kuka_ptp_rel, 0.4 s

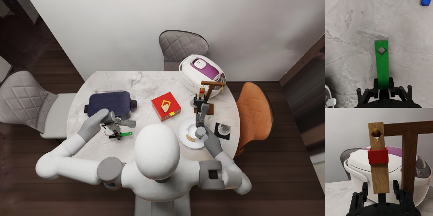R joints 0 43 -27 -110 35 -8 -40, 534 -265 187, 99 -9 10, -9 -100 -1, 49. L joints -76 76 89 -117 -9 45 -74, 300 295 60, -5 -10 -99, -99 -14 7, 21. Camera -95 -10 1202, 47 1 -88, 0 -100 -1

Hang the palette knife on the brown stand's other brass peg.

R: PTP_REL {A1 -12.27, A2 7.53, A3 3.09, A4 -10.48, A5 2.27, A6 -4.44, A7 -1.88}
R: GRIP(50.3)
L: PTP_REL {A1 2.23, A2 -2.54, A3 -5.12, A4 12.68, A5 -24.27, A6 -3.49, A7 -1.13}
L: GRIP(6.6)
